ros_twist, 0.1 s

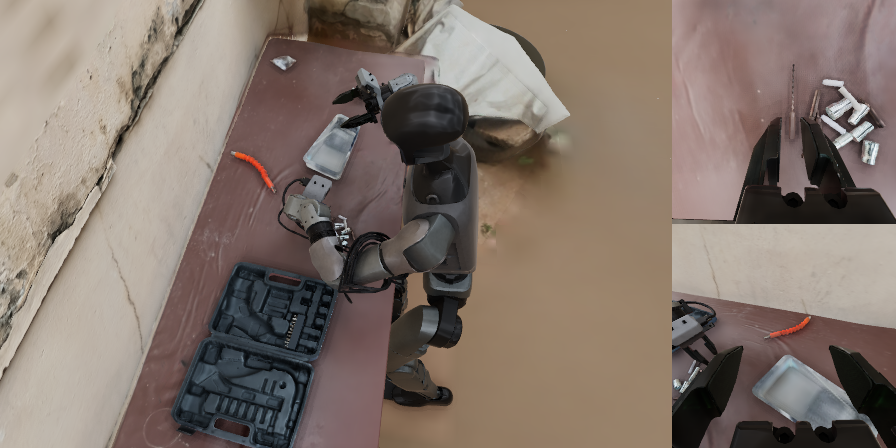R 237 -277 185, 87 39 -29, 39 -92 -7, 82. L 253 -63 32, -14 -49 -86, -96 28 0, 17. Camera 73 674 1119, 10 -55 -83, -98 -19 1

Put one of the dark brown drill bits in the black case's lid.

right_twist: {linear: {x: 0.000, y: 0.000, z: 0.000}, angular: {x: 0.00, y: 0.00, z: 0.00}}
right_gripper: {position: 0.082}
left_twist: {linear: {x: -0.002, y: -0.002, z: -0.007}, angular: {x: 0.00, y: 0.00, z: 0.00}}
left_gripper: {position: 0.016}
